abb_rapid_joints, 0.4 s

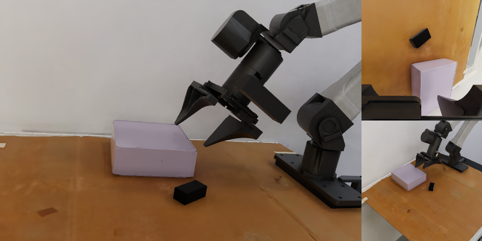R joints -16 54 27 -32 -10 -102, 232 -79 70, 53 3 -85, 85 -3 53, 73. Camera 448 497 257, -30 -92 -27, -95 27 14
MoveAbsJ [-15.5,53.9,26.7,-32.1,-9.7,-101.5], vmax, fine, tool0;
g_MoveTo 72.6;

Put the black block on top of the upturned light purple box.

MoveAbsJ [-15.3,53.4,27.3,-30.5,-8.5,-102.8], vmax, fine, tool0;
g_MoveTo 74.0;
